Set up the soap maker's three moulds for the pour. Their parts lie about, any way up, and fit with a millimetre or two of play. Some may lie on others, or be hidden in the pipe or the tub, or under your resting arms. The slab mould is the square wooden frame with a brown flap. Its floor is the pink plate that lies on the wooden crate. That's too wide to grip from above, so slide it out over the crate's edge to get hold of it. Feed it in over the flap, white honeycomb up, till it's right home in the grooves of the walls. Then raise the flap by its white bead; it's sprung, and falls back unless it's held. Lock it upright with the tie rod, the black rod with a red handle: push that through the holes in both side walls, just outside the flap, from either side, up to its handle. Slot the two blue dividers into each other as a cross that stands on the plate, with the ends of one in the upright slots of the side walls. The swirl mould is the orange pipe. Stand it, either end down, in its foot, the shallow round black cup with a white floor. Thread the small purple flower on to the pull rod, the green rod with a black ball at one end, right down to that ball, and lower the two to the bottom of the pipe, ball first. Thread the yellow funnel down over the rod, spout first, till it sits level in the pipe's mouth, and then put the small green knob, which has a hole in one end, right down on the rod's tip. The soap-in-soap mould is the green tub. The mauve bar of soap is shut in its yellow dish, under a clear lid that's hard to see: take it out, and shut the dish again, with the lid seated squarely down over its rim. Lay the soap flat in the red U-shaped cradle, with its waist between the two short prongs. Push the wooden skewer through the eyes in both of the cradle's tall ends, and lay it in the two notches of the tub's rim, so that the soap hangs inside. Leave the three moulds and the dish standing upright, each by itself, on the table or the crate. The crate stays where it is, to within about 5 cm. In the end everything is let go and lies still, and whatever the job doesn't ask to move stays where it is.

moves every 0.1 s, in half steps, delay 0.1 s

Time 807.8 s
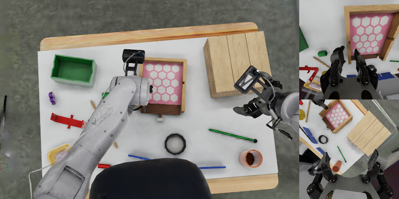C580 R576774302456582538565500576119e630732205 L500818316506597525600495493028e452750234

L498490500e488496505
L496502498e492496507
L496500504
L498498504
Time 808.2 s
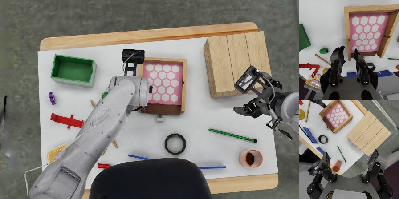C580 R576774302456582538565500576119e630732205 L500817315506597525600495493028e450750235

L498498504
hold
hold
hold
hold
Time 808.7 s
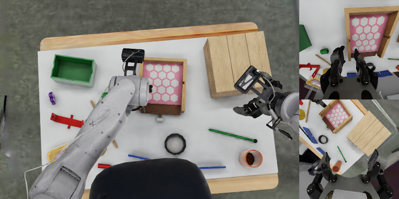C580 R576774302456582538565500576119e630732205 L499817316506597525600495493028e450749235

hold
L500470500
L500438502
L502422506
L502424504e470478530
L502456502e476482525
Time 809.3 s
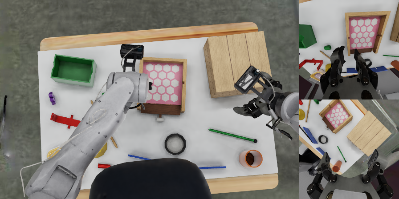C580 R576774302456582538565500576119e630732205 L500804315507597524600494494028e447748237

L498486506
hold
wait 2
L500500500e498498502
L502496506504504500500e490496503
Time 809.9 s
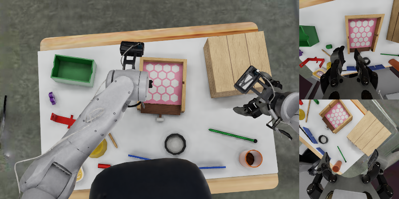C580 R576774302456582538565500576119e630732205 L500801316507597525600495493028e444746240

L501488516510508499500e480494507
L503482522516510497500e467490508
L504476524520512495500e457486509
L507474520522516495500e449482509
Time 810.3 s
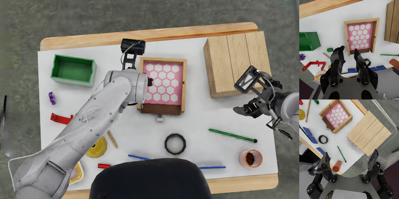C580 R576774302456582538565500576119e630732205 L500799319510594533599494487028e440745241

L507474516522518493500e443478510
L506476506523518491500e437472508
L500480496521516491500e429468508
L495488482517516491500e428462505
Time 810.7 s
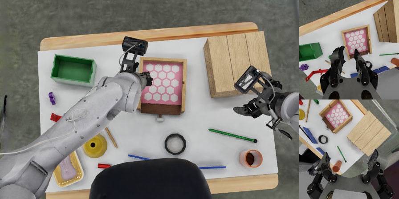C580 R576774302456582538565500576119e630732205 L502794322521587545596490474028e428740242

L488494471513514491500e426456501
L479502459507510490500e424452495
L467506450503506490500e424448491
L454512441501500490500e425444483
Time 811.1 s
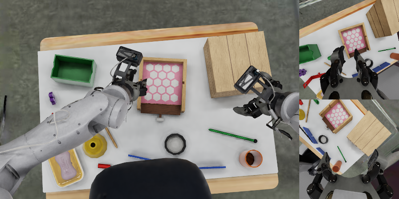C580 R576774302456582538565500576119e630732205 L500793315532581549592484466028e412731242

L442516434497494490500e425442477
L430520429493488492500e430442472
L420518431491482491500e436442466
L414516428489476491500e440442460
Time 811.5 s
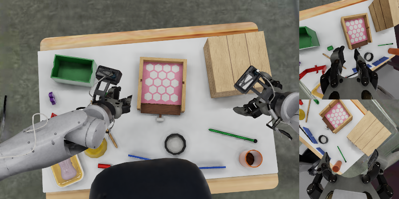C580 R576774302456582538565500576119e630732205 L488797302536579549593475473028e398719237

L410514428486472493500e447444457
L410512430486468497500e455448455
L410510432488466499500e461452453
L416508433488466497500e467456452
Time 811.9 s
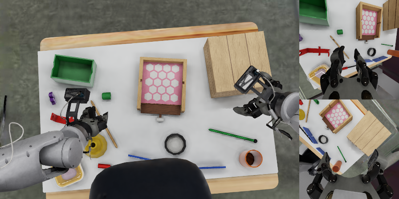C580 R576774302456582538565500576119e630732205 L469799288528582549595469497028e387708228

L422506437488468499500e471462454
L433502444490470501500e479468459
L445500448492474501500e484474465
L457500457492478501500e488478469
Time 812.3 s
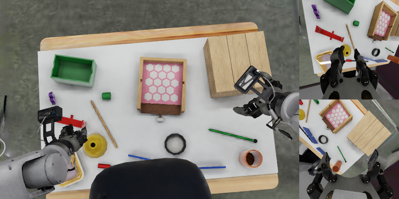C580 R576774302456582538565500576119e630732205 L452801275516586548592470524028e382701219

L470498468494484500500e491484477
L485498481498492500500e495490486
L495498492e498496494
hold
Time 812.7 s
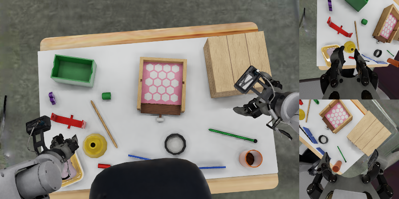C580 R576774302456582538565500576119e630732205 L447801271512588547590471532028e380698215

hold
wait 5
R476518494498506500491 L508510493496490498500
R455536489498512500491 L517520485494478494500
R441538484498510502494 L523522483494480494500
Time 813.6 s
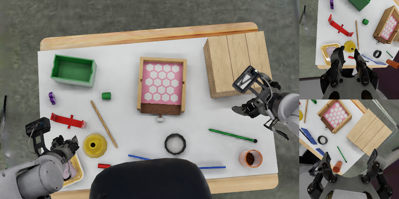C580 R573778301459583539569500572111e628734205 L449802269510588546586470540028e381700216

R441538484498512502489 L519524483492480494500
R439542484498514500490 L519524485495476492500
R441538484498510502494 L517520485494478494500
R441536484498510502490 L517522483492480494500
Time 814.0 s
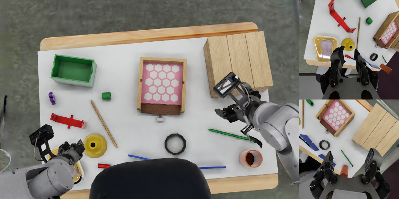C580 R563786298464584541576501565101e623740204 L452807265507590543577468555028e383706220

R441540486500514502490 L519522485494476494500
R441536484498510502494 L517522485494478494500
R441536484498510502489 L521522483494480494500
R443540486498514500490 L519522485494476494500
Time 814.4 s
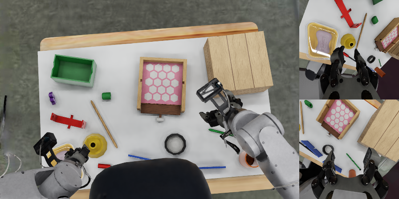C580 R554793296468584544581500558090e617746203 L455810262504592540567468567028e385711221

R443540484498512502494 L519522485494478494500
R443538484498512502490 L517522485494478494500
R441542486498514502491 L519524483494476494500
R443538484498512502494 L517522485494480494500
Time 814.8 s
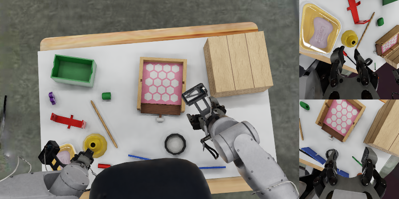C580 R545802294474585546587500549076e609752202 L458815259502593537553468579028e388717223

R443538486498512502489 L517522485494480494500
R441542486498514502490 L517522485494476494500
R443538486498512502494 L519520483494478494500
R443538484498512500489 L517520485494478494500
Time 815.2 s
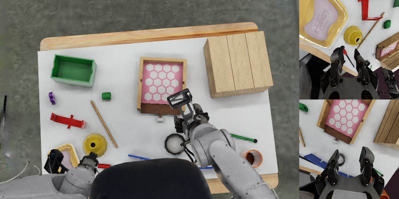C580 R533812290479585547592501539064e598758201 L462819255501595532536470588028e392723223

R443538486498512500490 L517522485492478494500
R443536486498510502494 L517520485494480494500
R464520494498506502500 L510512493498488498500
R472516494498506502490 L508512493496490498500
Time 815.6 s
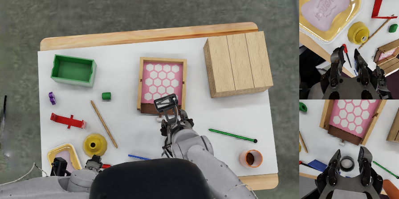C580 R525818288483586548594501533054e589761201 L465823252500596529524472593028e394726223

R474518496500508500491 L508512495496488496500
R470518494500504500494 L508510495498488498500
R476512496500504500500 L508508495498492498500
R482508499 L506508496498494498500
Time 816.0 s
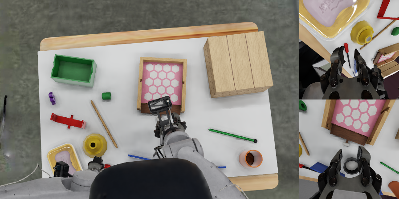C580 R521822287485587548596501529045e585762201 L466824250500596527516473595028e395728223

R482508499500502500500 L504506498498494498500
R486506499500504500500 L506506498498494498500
R486506499 L506506498500494498500
R486506499 L504506498500494498500
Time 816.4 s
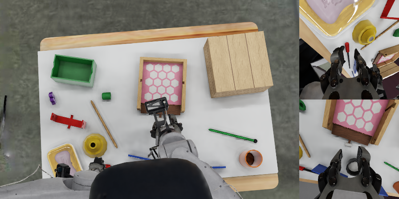C580 R518824286487587548597500526045e582763201 L467826250500597526512474596028e396729222

R488506499500502500500 L504504498
R492502501e486502495
R494498502
hold
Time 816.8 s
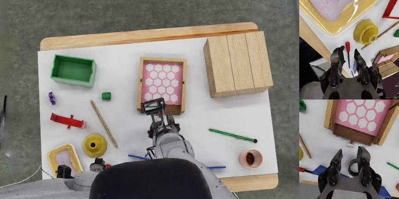C580 R517825286487587548597500525045e580763200 L468826249501597526511474596028e396730222

hold
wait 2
L500514502
L500522502
L500522502
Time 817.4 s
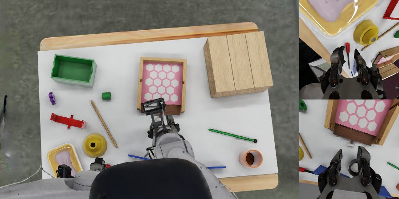C580 R516825286487587548597500525045e579763200 L468828250500597526510474596028e397731222

L500520500
L500516500
L500514498
L502514500
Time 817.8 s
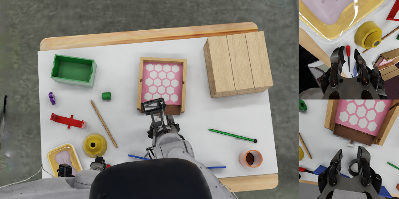C580 R516825286487587548597500525045e579763200 L467831250500597526510474596028e398732222

L502516500
L502512500
L500506498498500500478
L502502498500500500478
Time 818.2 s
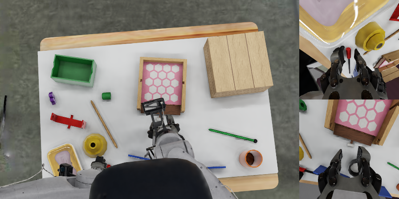C580 R516825286487587548597500525045e579763200 L467834251500597526510475596023e399733223

L502500500500500500488
L500500498500500500494
L500500498500500500494
L500500500500500500494
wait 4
R500500500 L500470502
R502502502 L498440502
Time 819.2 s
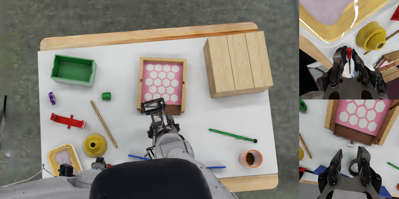C580 R516825286487587548597500525045e579763200 L467833250500597525510475596013e399733223

L500452506
L485458515
L469448522
L464440532
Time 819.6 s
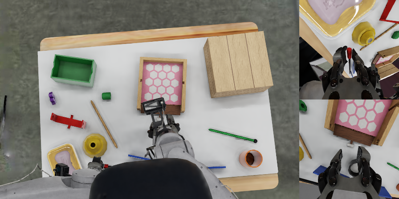C580 R516825286487587548597500525045e579763200 L465823251500597525510476596013e395728222

L460446536
L456452537
L451454539
L472470524
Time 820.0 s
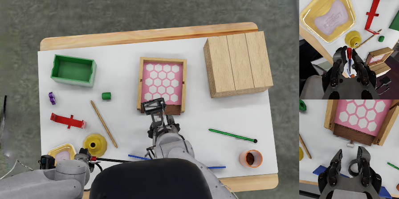C580 R517825286487587548597500525045e579763200 L456813257500597525510476596013e388718220

L470470526
L462464528500498498490
L449456541
L470470526
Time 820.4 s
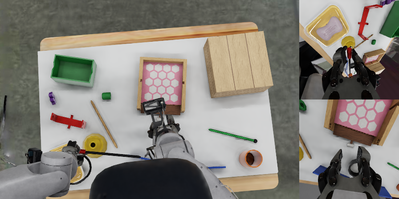C580 R517825286487587548597500525045e579763200 L449807262500597525509476597013e384711217

L472474532
L465472540
L450466557
L468478536
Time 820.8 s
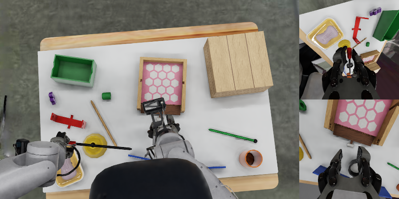C580 R517825286487587548597500525045e579763200 L441801270500597524509476597013e382705215

L479496545502496498490
L484510557
L479510573
L494526564
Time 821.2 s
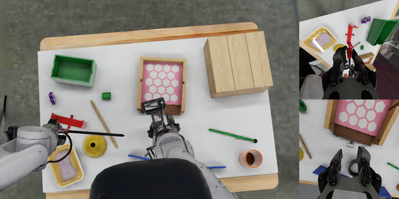C580 R517825286487587548597500525045e579763200 L437801279500597525507475597013e382705217

L506540559
L513548553
L515554547
L519556541500498500490
